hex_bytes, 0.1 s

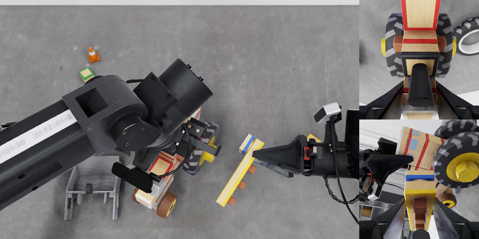R 139 503 226, -99 10 11, 13 95 27, 31. L 5 486 272, 25 86 44, -87 0 50, 31. Camera 716, 1 86 51, 100 -1 0

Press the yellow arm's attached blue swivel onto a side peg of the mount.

7F47FC81681681282AFFF800800800800800800FFF
